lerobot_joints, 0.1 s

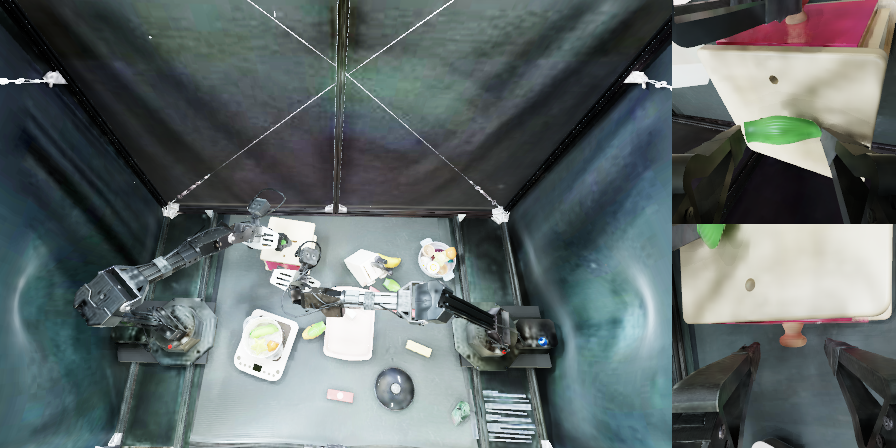R joints -7 45 -31 -41 54 119, 174 158 78, 57 36 -74, -12 -85 -51, 50. L joints 48 -11 38 -26 26 -8, 258 173 138, 29 -54 -79, 33 83 -45, 58. Camera -203 10 1244, 43 -1 -90, 1 -100 1
{"right_j1.pos": -6.7, "right_j2.pos": 45.1, "right_j3.pos": -31.2, "right_j4.pos": -40.7, "right_j5.pos": 53.6, "right_j6.pos": 119.2, "right_grip.pos": 72, "left_j1.pos": 48.0, "left_j2.pos": -10.9, "left_j3.pos": 38.4, "left_j4.pos": -26.4, "left_j5.pos": 26.4, "left_j6.pos": -8.1, "left_grip.pos": 84}

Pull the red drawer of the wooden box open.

{"right_j1.pos": -7.3, "right_j2.pos": 48.1, "right_j3.pos": -33.8, "right_j4.pos": -40.4, "right_j5.pos": 54.1, "right_j6.pos": 118.5, "right_grip.pos": 70, "left_j1.pos": 47.9, "left_j2.pos": -10.7, "left_j3.pos": 38.6, "left_j4.pos": -25.9, "left_j5.pos": 26.5, "left_j6.pos": -8.8, "left_grip.pos": 26}
